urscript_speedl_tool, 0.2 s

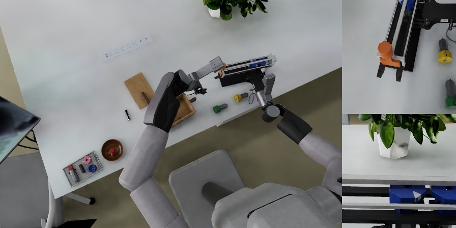R 406 1035 468, -23 17 96, 97 0 24, 33. L 132 926 347, 42 84 33, 47 10 -88, 64. Camera 1120, 0 98 22, 100 0 0

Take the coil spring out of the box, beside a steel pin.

speedl(in_tool([-0.006, -0.001, -0.026, 0.00, 0.00, 0.00]), a=5) # right
rq_move(134) # right
speedl(in_tool([-0.090, 0.007, -0.017, -0.08, -0.22, 0.29]), a=5) # left
rq_move(22) # left
